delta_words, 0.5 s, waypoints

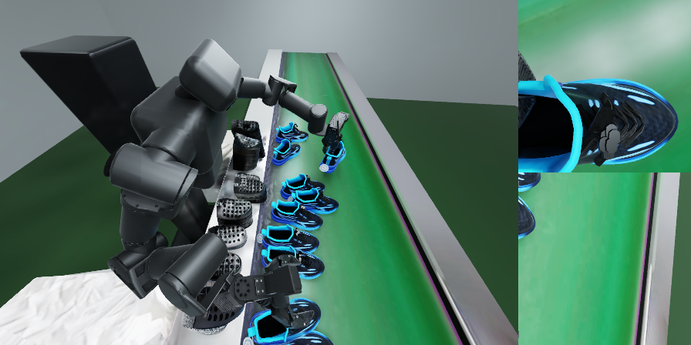R 138 573 66, 80 59 13, 13 4 -99, 108. L 381 628 700, 20 94 29, 82 0 -57, 12. Camera 782, 0 75 66, 100 0 0

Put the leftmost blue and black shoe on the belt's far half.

L right 44 down 23 near 53 ccw 10 close 12
